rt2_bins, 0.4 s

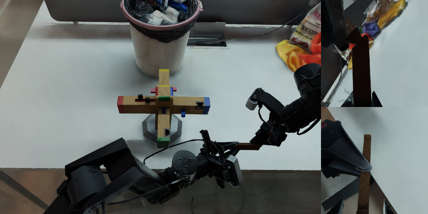R 325 -234 151, -4 46 -89, 76 -56 -33, 39. L 324 -190 92, 53 -85 1, -58 -38 -72, 15. Camera -2 12 716, 58 2 -81, 6 -100 2

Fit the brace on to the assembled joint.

0 126 127 147 138 93 99 139 128 128 128 127 128 128 255
